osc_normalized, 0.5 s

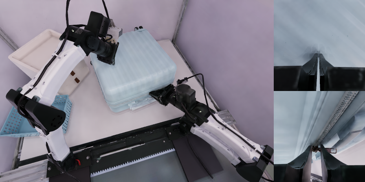R 203 -180 132, 86 35 -37, -25 -34 -91, 13. L 358 -7 265, 48 -42 -77, -66 -75 0, 0. Camera -116 3 720, 51 -15 -85, -27 -96 0

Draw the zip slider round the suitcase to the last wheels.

[-0.045, 0.261, 0.011, -0.005, -0.047, 0.006, 0.83, 0.000, 0.000, 0.000, 0.000, 0.000, 0.000, 1.00]
